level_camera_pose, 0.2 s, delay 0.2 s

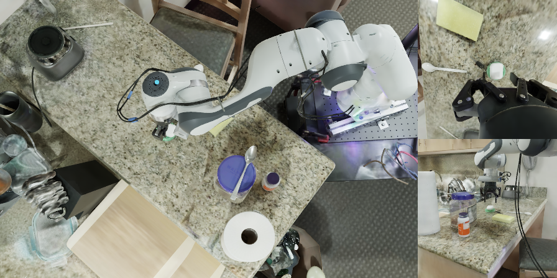R -136 1329 422, 0 100 0, -38 0 -93, 70. Camera 1401, 0 96 27, 100 0 0
R466832356500600500462500407070

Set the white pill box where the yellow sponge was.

R466832355500600501462501408070
